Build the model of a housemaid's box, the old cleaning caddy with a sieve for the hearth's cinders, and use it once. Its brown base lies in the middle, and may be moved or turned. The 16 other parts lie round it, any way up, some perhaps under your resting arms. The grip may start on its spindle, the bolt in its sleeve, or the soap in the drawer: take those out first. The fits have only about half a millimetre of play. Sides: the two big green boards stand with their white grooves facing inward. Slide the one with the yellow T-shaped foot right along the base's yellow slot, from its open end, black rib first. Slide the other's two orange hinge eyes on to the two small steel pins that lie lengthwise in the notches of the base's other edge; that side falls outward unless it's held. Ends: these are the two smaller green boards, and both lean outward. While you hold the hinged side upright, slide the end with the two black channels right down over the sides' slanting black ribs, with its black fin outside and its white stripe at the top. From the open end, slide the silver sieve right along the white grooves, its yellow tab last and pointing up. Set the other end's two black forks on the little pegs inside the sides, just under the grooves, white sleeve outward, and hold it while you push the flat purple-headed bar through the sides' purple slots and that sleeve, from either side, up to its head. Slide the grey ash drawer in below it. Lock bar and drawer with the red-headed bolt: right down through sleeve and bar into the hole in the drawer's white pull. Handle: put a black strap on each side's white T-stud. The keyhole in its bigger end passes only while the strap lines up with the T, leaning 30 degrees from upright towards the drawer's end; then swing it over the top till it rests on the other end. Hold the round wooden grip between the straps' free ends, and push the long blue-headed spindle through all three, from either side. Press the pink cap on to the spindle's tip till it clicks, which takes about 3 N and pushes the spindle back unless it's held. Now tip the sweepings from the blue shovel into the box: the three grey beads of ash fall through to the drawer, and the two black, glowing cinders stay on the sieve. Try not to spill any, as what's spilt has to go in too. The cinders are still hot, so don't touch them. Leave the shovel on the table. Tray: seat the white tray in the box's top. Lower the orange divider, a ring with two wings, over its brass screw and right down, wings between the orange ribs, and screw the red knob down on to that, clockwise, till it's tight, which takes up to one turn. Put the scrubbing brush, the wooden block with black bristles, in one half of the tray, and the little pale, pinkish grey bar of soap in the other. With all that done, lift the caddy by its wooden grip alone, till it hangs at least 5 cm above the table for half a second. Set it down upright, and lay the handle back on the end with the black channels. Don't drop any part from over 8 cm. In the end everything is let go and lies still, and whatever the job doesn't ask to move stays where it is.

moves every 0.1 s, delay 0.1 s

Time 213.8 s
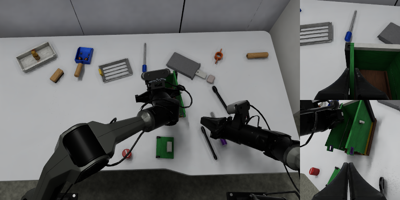C567 R541684312428549549568560541000 L503695347486570569598502519006

R485509500482509514500
R486510500482509513500
R486510499482509513500
R486510498482509512500
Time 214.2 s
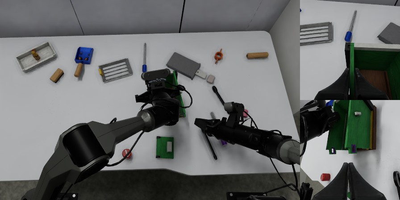C567 R537688312426548547562576520000 L503695347486570569598502519006

R486511498481509512500
R487512498481509511500
R487512497481510511500
R487511499482510510500
